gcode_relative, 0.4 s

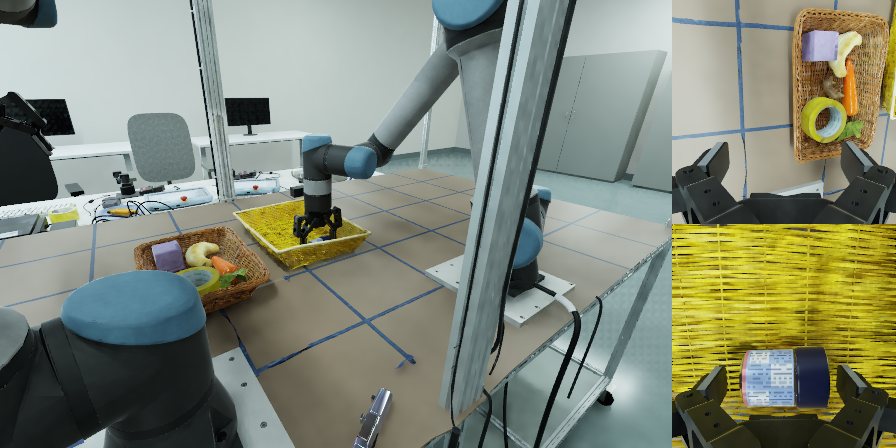R 376 -67 39, 0 0 -100, -1 -100 0, 85. L 406 501 327, 0 -36 -93, 1 -93 36, 85. Camera -343 355 440, 77 -52 -38, -56 -83 0

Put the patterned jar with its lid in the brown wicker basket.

T1 G91 G1 X0.1 Y-0.6 Z0.9 A0.0 B0.0 C0.0 S80.6
T2 G91 G1 X0.0 Y0.0 Z0.0 A0.0 B0.0 C0.0 S84.9
